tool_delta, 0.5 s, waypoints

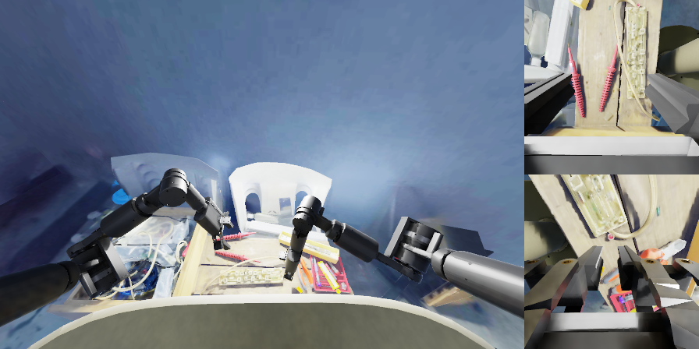R 113 746 279, 0 100 -1, 40 1 91, 18. L -132 624 361, 34 94 1, 2 1 -100, 78. Base. Camera 818, 0 63 78, 100 0 0

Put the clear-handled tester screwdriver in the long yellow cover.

R497499512500500500499 L499499500500500499500 B500500500
